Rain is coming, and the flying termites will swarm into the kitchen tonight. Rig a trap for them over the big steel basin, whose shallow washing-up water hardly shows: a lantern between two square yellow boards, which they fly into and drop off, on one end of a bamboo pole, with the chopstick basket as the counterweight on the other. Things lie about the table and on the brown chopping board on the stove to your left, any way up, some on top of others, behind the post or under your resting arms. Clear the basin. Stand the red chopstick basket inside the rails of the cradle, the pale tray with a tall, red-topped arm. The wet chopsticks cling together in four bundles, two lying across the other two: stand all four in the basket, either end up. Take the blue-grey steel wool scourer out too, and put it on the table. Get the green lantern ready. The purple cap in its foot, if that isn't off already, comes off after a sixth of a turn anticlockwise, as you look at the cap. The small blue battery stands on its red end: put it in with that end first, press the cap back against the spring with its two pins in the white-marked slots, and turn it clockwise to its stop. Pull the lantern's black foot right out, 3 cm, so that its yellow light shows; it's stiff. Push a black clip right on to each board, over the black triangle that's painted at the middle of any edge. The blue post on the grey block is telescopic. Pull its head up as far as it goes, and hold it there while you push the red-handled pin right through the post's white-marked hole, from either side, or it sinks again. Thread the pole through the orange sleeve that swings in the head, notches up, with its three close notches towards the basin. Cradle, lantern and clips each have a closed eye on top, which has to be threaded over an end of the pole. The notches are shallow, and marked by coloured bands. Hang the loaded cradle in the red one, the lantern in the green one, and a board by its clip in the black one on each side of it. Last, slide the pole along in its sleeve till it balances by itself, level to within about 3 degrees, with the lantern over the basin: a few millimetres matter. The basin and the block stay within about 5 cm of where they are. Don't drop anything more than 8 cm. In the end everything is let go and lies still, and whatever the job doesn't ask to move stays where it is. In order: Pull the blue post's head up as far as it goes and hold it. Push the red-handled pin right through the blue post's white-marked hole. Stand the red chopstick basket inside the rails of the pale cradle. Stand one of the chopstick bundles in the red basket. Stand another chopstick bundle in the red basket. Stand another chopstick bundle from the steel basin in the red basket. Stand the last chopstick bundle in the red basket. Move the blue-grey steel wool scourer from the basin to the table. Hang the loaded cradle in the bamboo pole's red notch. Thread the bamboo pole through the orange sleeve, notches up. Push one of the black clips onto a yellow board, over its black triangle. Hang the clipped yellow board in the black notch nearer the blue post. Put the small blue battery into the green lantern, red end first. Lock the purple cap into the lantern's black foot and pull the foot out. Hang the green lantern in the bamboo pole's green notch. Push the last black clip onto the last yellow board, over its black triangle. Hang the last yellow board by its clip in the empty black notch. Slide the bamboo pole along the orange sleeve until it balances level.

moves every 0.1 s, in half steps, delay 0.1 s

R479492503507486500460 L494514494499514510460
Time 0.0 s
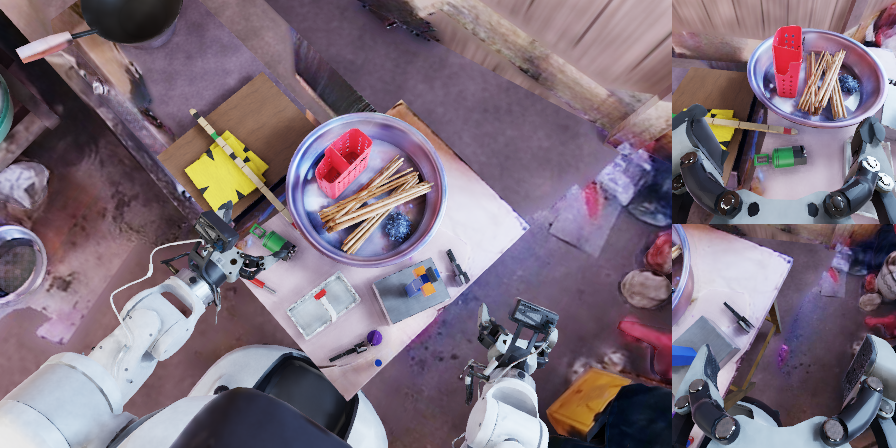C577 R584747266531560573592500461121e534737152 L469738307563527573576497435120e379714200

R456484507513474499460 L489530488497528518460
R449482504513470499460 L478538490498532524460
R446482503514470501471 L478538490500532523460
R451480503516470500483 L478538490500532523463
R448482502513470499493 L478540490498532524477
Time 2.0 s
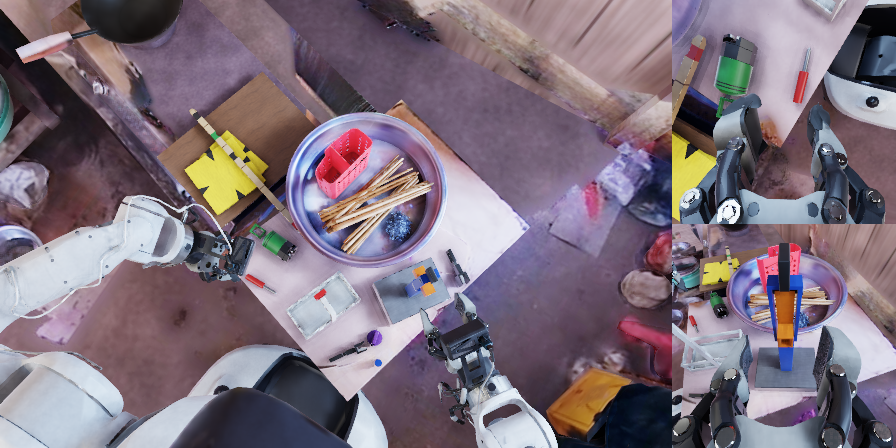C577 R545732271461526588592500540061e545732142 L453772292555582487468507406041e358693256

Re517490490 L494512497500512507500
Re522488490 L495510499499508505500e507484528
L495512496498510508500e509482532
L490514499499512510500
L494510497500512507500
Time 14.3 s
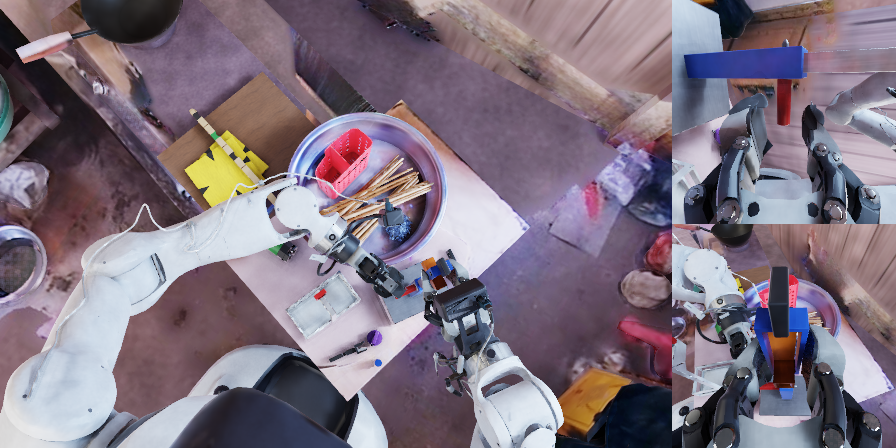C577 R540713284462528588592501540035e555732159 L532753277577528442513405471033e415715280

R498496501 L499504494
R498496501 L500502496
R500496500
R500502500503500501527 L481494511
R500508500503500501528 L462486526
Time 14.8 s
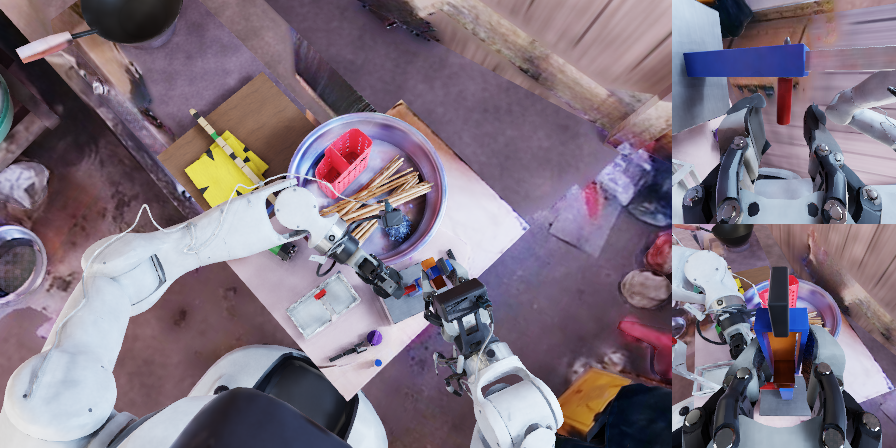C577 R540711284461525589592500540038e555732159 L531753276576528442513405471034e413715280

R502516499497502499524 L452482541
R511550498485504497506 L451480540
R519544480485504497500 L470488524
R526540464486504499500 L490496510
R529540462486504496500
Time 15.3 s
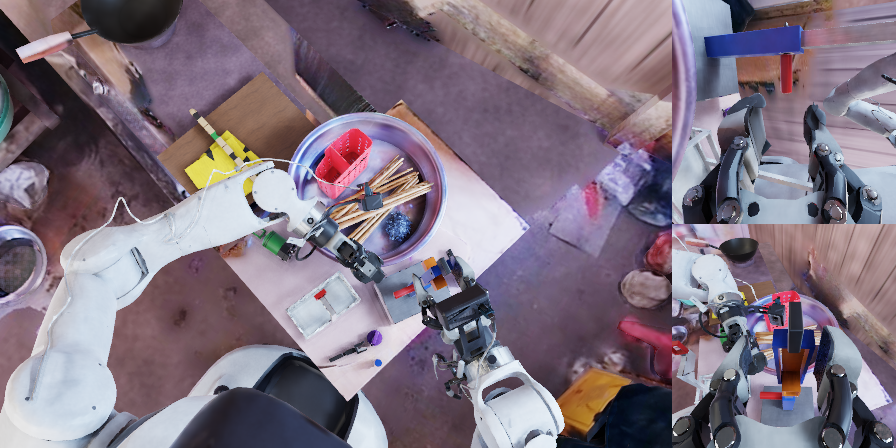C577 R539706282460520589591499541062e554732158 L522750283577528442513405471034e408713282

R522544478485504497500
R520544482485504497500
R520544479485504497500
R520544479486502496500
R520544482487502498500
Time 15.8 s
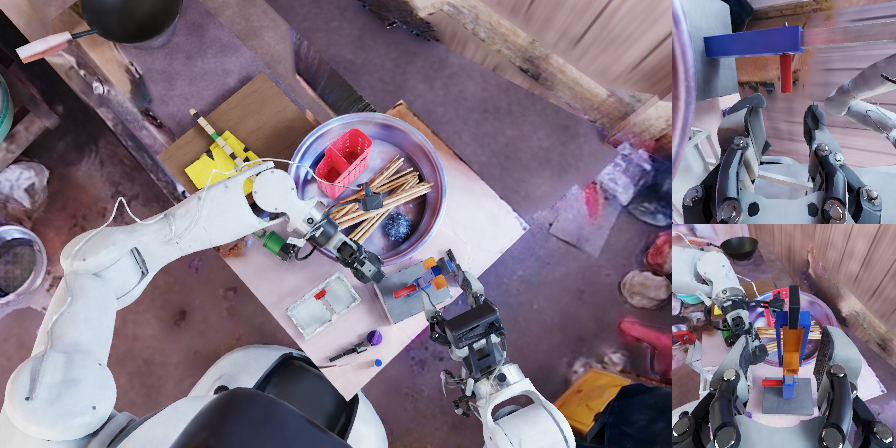C577 R541705276460521589591498541062e555731152 L522750283577528442513405471034e408713282

R521542484486504499500
R519542485485504497500
R519544485485504497500
R518544487486504499500
R517546493486504499500
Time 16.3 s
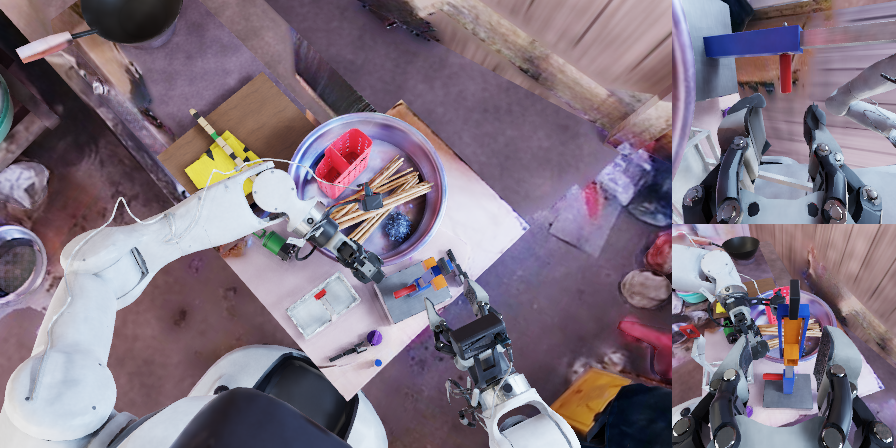C577 R543704273460520589591499541062e555730150 L522750283577528442513405471034e408713282

R516546496486504496500
R514546497486504496500
R514546497487504498500
R514546497486504499500
R514546497486504499500
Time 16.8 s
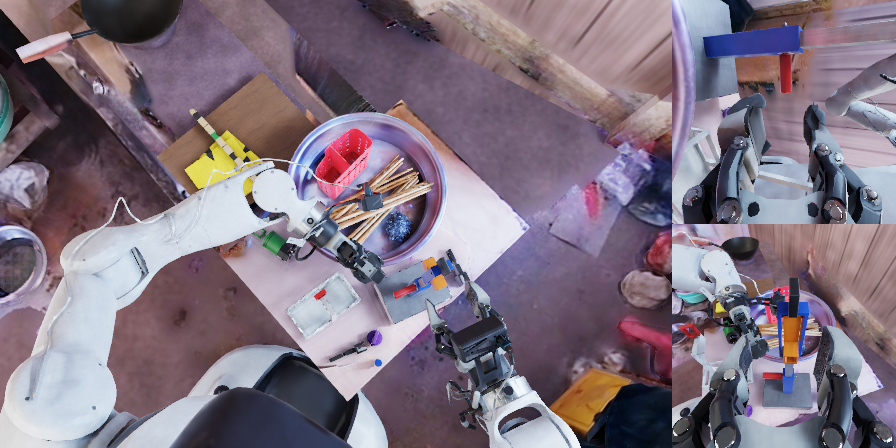C577 R544706273461522589591499540062e555730149 L522750283577528442513405471034e408713282

R509530499490502499500
R504520500495500499500
R503510501
R502506499
R502504499
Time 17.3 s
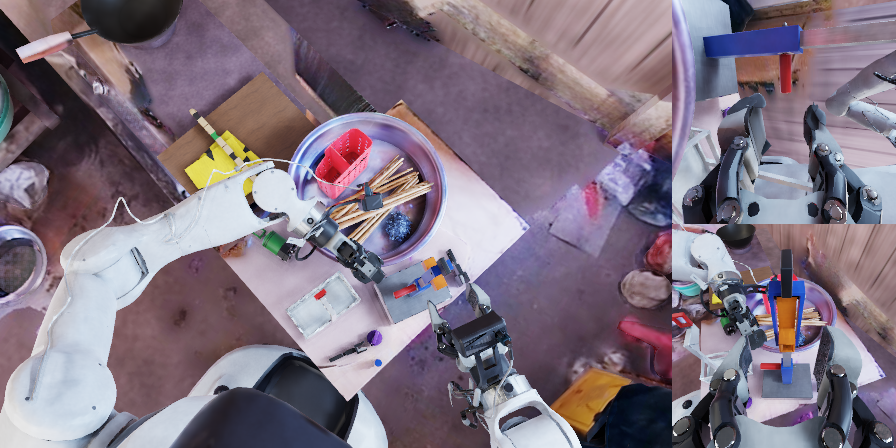C577 R545710273462526589592500540062e555729148 L522750283577528442513405471034e408713282

hold
hold
hold
hold
L496486509491488505540
L490470519482474508540
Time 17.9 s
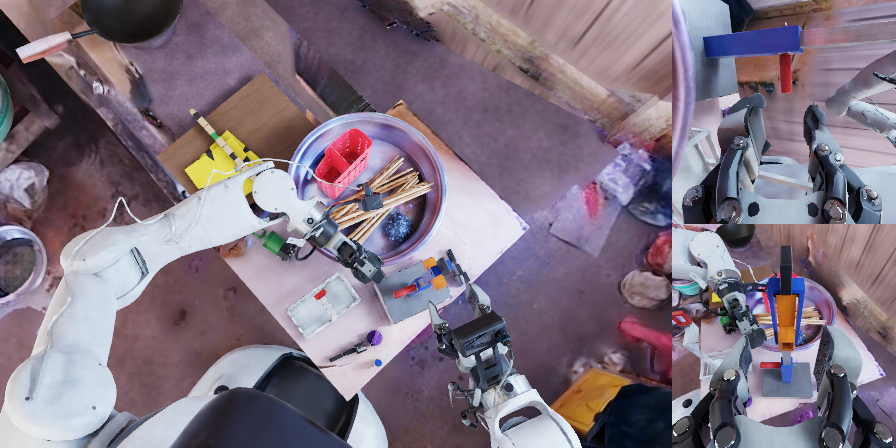C577 R545710273461526589592500540062e555729148 L522749283577527443514405473040e407713282

L485466527478470510532
L485468522478472510512
L486468524477470508500
L486468524477470508500
L485472522478470510500
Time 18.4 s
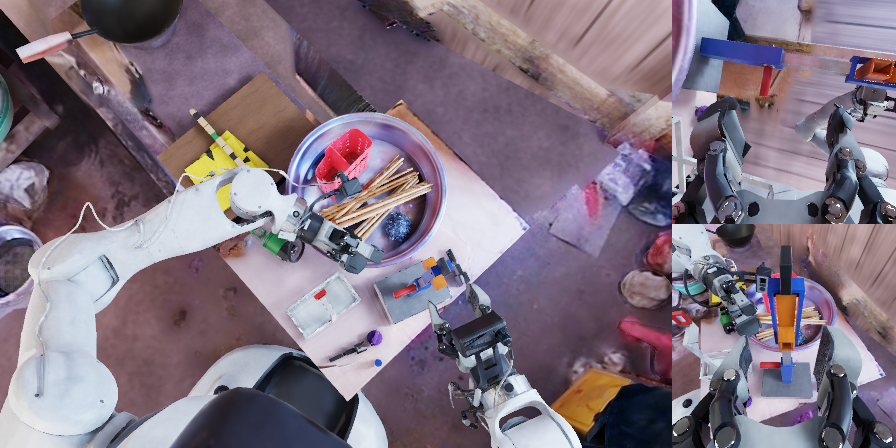C577 R545710273461526589592500540062e555729148 L519740290589524462527404501077e395711278

L485472522480472509500
L485474522480472509500
L486476524478470510500
L485476522477470508500e473508469
L485478522479472507500e478512469
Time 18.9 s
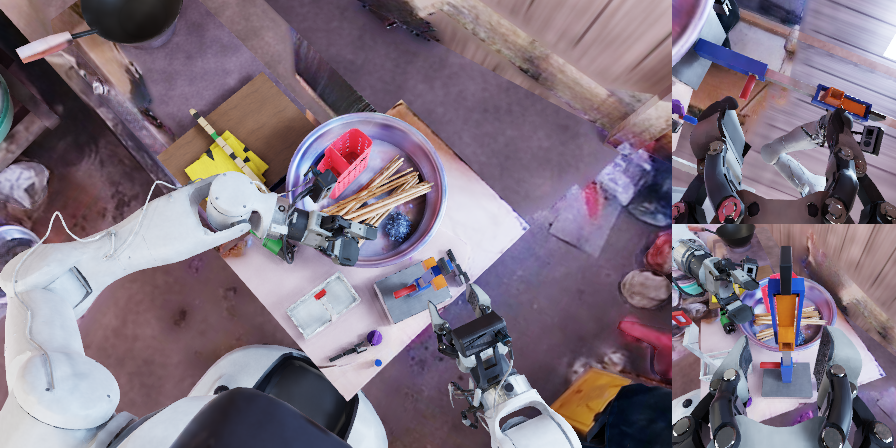C577 R545710273461526589592500540062e555729148 L516733297595527482531409527077e386711273

L485480522477470508500
L487482521477470508500
L487484521478472510500
L487486521478472510500
L488486523479472507500
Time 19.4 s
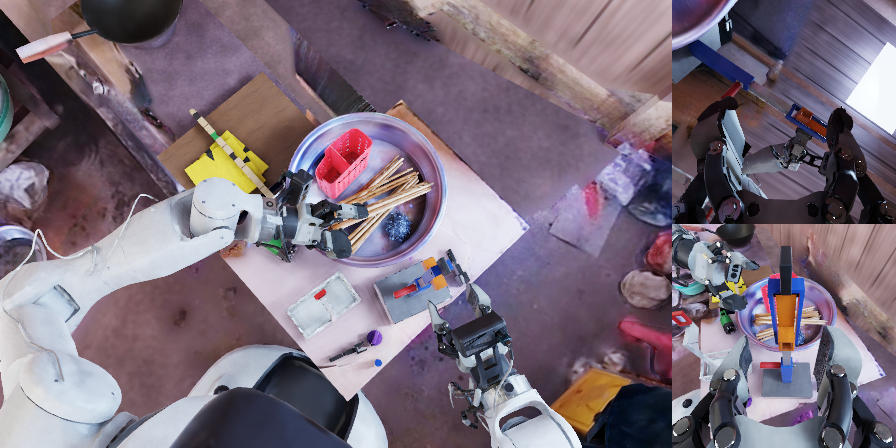C577 R545710273461526589592500540062e555729148 L513730303595533499528419551077e383714267

L489488520479470507500
L488490523479470507500
L489490520479472507500
L488496523477470508500
L490496522477470508500
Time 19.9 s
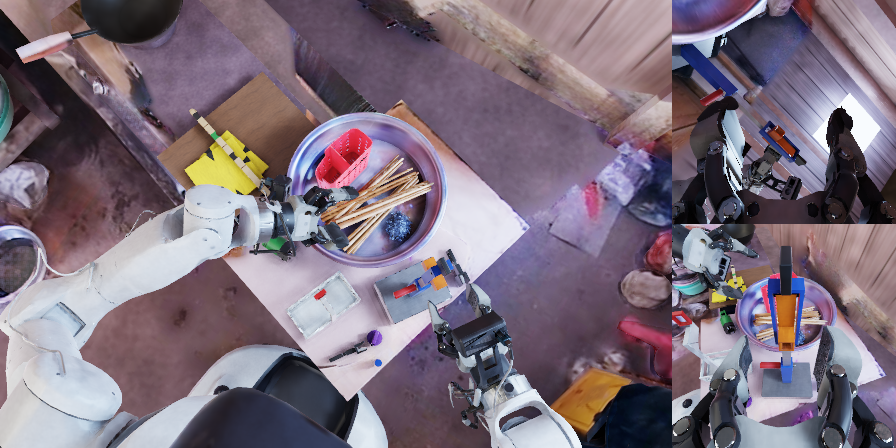C577 R545710273461526589592500540062e555729148 L509728309589542517518433572077e385719261

L490500522479472507500e513506502
L488500523479472507500e512502509
L486506524480472509500
L491504521479472507500
L491508524479470507500
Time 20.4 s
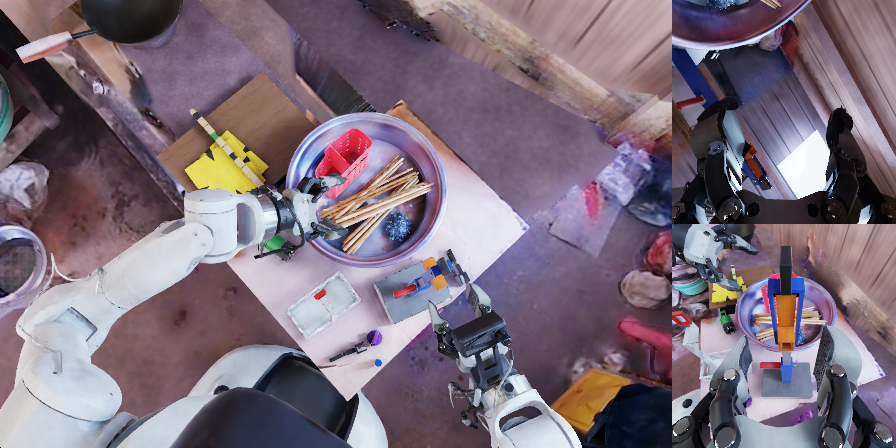C577 R545710273461526589592500540062e555729148 L505730316577555531499452588077e391723260

L491508524479470507500
L491512524479472507500
L489516525477472508500
L489520525477470508500
L492520526479470507500
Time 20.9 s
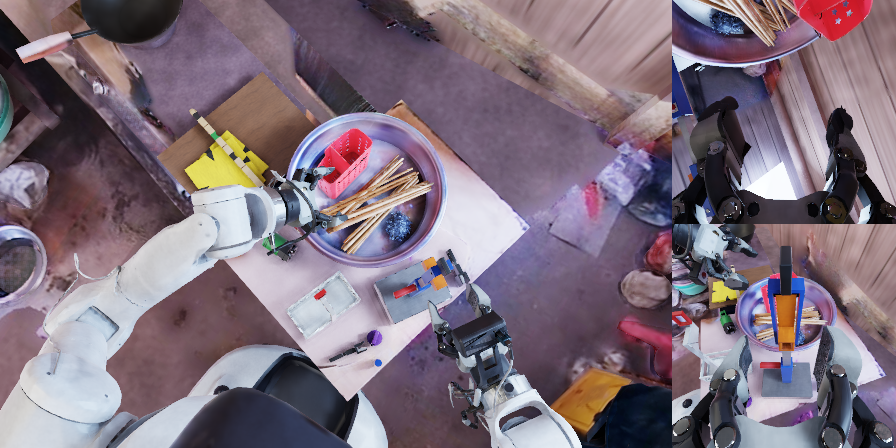C577 R545710273461526589592500540062e555729148 L501734322563568538477470592077e400726261

L492526523479472507500
L491530521477472508500
L490532522477470508500e525490527
L491532524477470508500e519486533
L486538524478472510500
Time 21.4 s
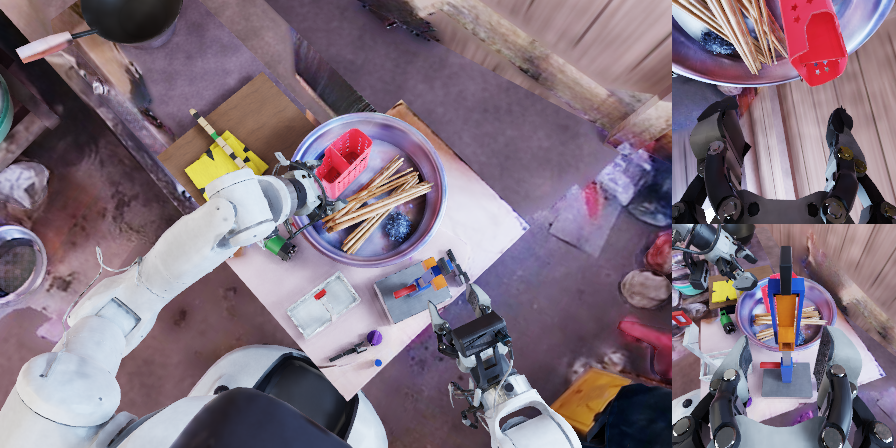C577 R545710273461526589592500540062e555729148 L499741327549579538456485588077e408726264

L489540525478472510500
L493540520480474509500
L496532516482478508500e511482531
L495526512485482506500e499478535
L492514514494492506500
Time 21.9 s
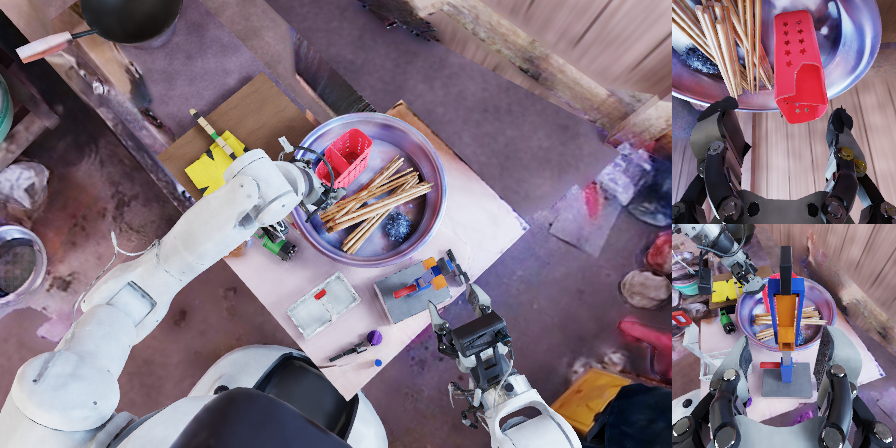C577 R545710273461526589592500540062e555729148 L496750332534588532437496578077e414724269

L495514507495494503500
L495514507493492504500
L497514506493490504500e491478528
L500512507493490504500e487474533
L491514512494492506500
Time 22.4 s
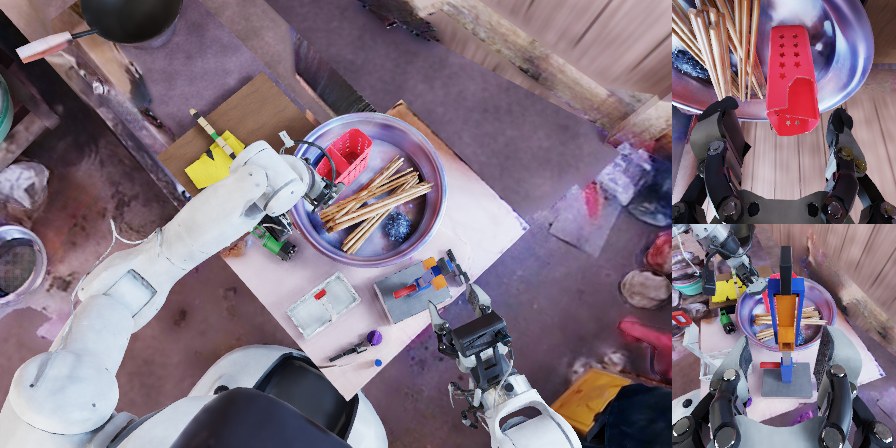C577 R545710273461526589592500540062e555729148 L495754334529591529430499572077e413720274

L495514507493492504500
L496510505495494503500
L501504502e489484518
Le487484517
L496500505
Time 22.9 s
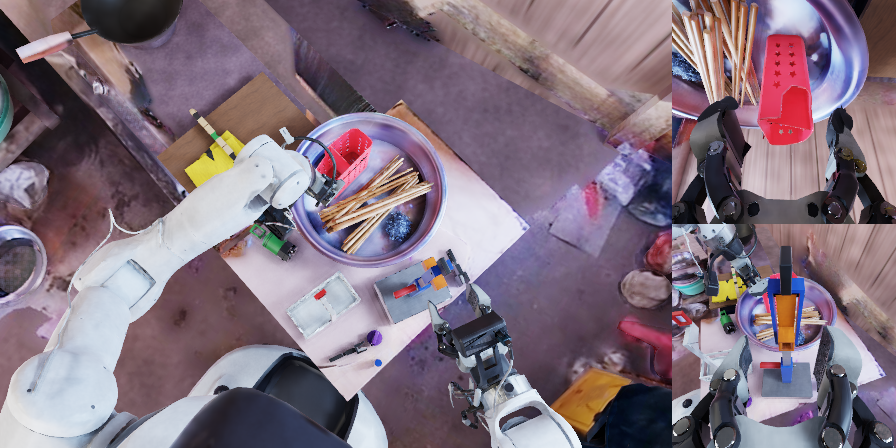C577 R545710273461526589592500540062e555729148 L494756335526593527428501569077e413718277

hold
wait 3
L508518507
L514532513502500499500
L512532509
L510528506e497490511
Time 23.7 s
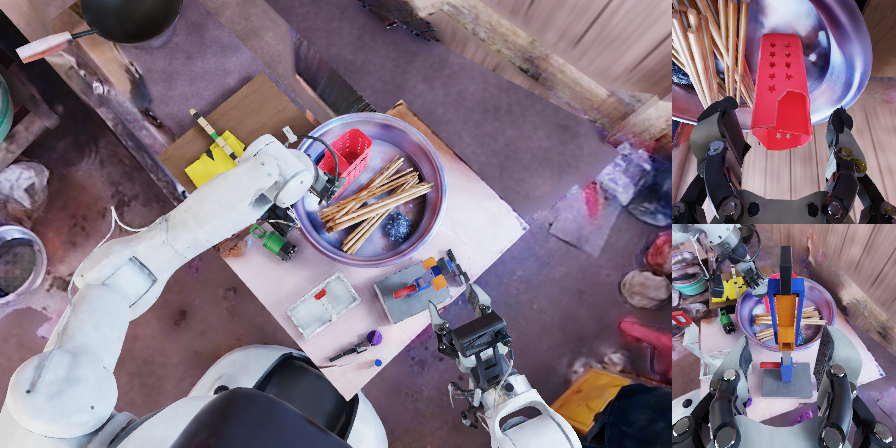C577 R545710273461526589592500540062e555729148 L496760338526592528427500569077e413717278

L508526507499498498500e495486515
L502520511
L501516509
L503512505
L505510501
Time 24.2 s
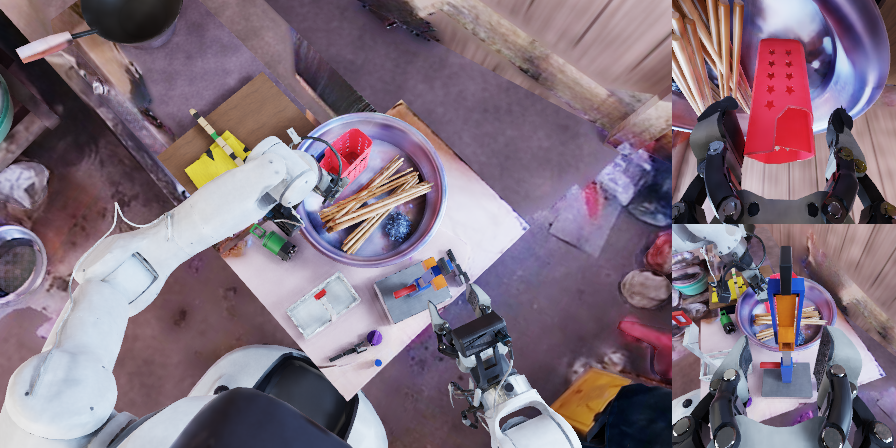C577 R545710273461526589592500540062e555729148 L497765339527592528427501568077e413716280

L506512503e498488513
L505514504e496486514
L497510506
L498504504501500502460
L499502503500500500460
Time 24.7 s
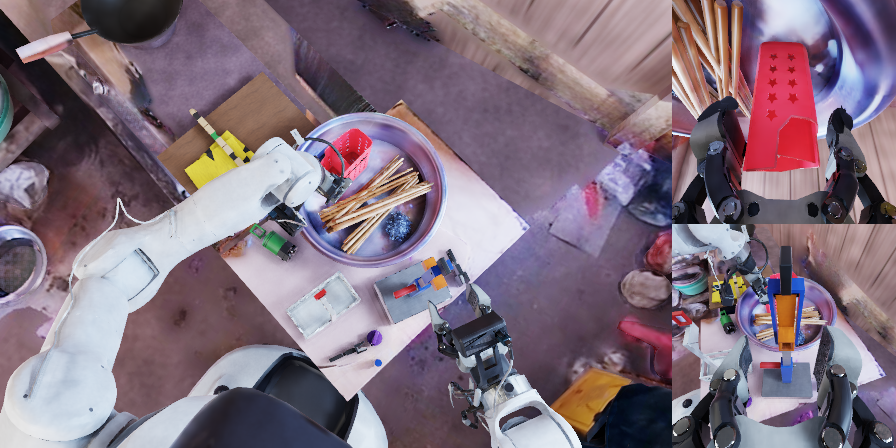C577 R545710273461526589592500540062e555729148 L498767339527592527427501569066e413714281

L498500501500500500460
L497502499500500500460
L497502499500498500460
L497502499500498500460
hold
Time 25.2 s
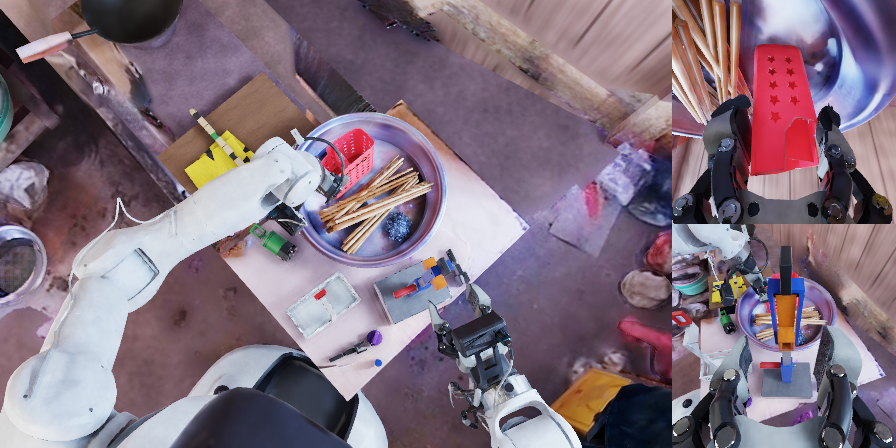C577 R545710273461526589592500540062e555729148 L498767340527592528427501568058e413714281

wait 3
L500476500
L500450500
L502416503
L503400505
L499394498
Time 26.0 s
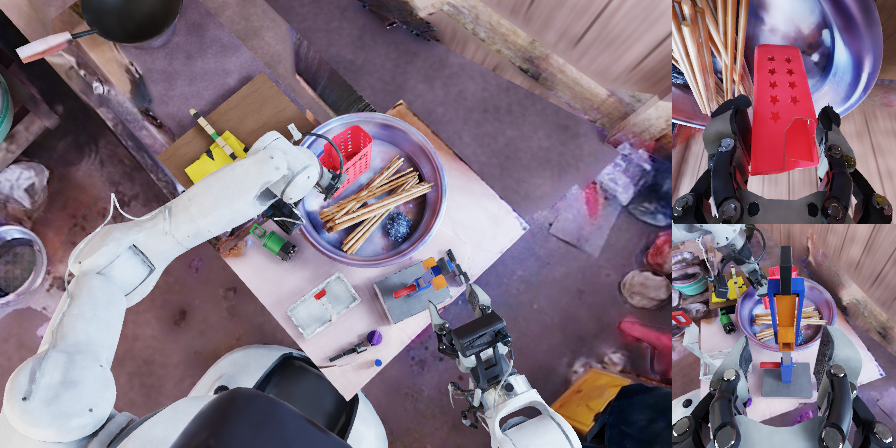C577 R545710273461526589592500540062e555729148 L497758338525593526427501568058e412712283

L496394489e477452536
L487428469503504498490e458460524
L477464451506506499490
L475490436502506499490
L475494432
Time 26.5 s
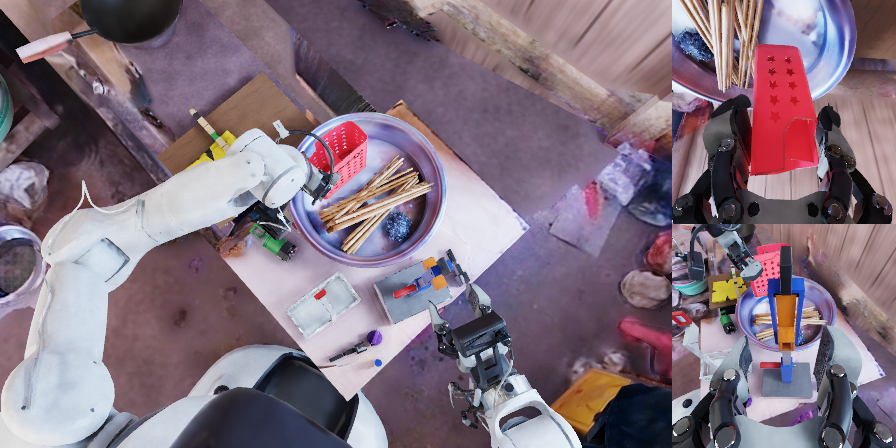C577 R545710273461526589592500540062e555729148 L492742329527592527428501569058e403704287

L473494433502506499490e444480495
L472496431503508498490e443478493
L471498434503506498490
L474498430
L474498430502504499490
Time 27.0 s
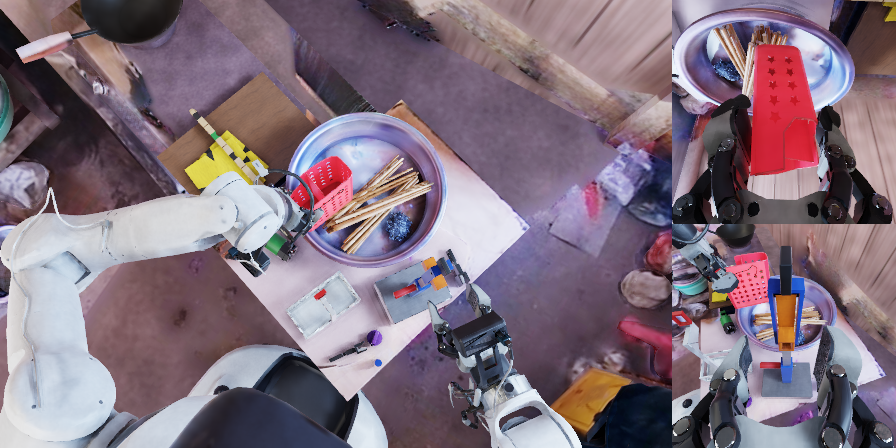C577 R545710273461526589592500540062e555729148 L484742312529592527430501571058e390701285

L473498433502506499490e456468495
L475500432502506499490e457464497
L473500437503506501490
L481510435502506499490
L486524435
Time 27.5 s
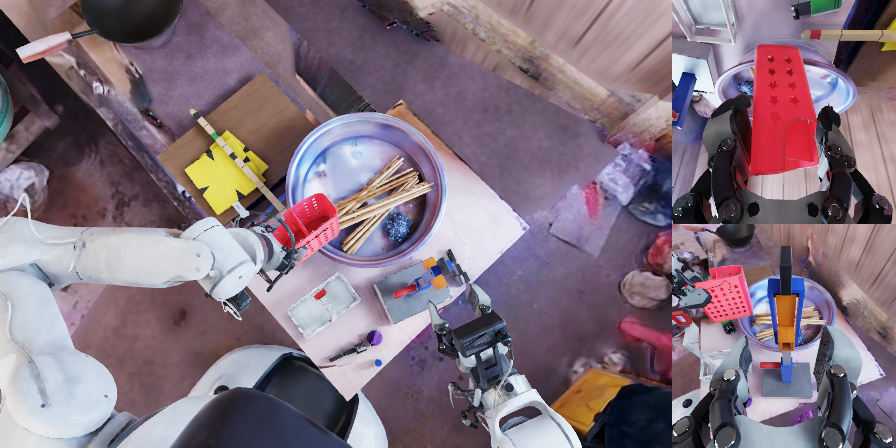C577 R545710273461526589592500540062e555729148 L478743296530592527432501574058e381697282

L490524446499504498490
L492526447
L490530443502504499490e489504488
L493526448
L500534456
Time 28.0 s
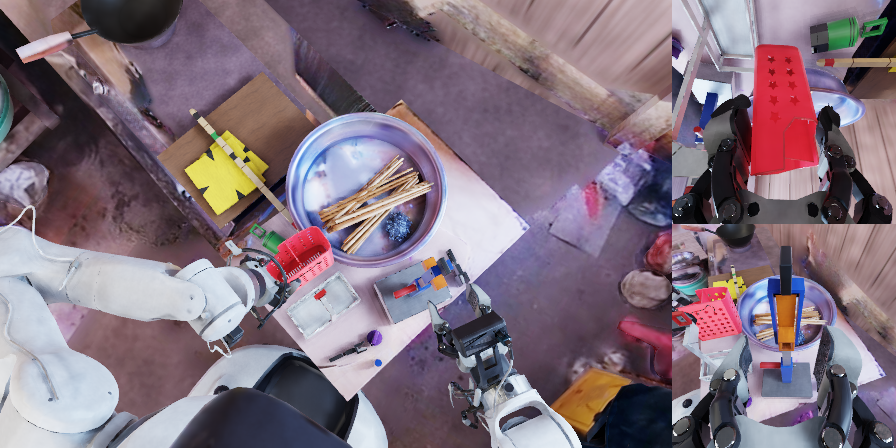C577 R545710273461526589592500540062e555729148 L475749284531591526434501575058e378698278

L509538463501504497490
L507532464
L514524476
L523520480e524538486
L525518479e525542483
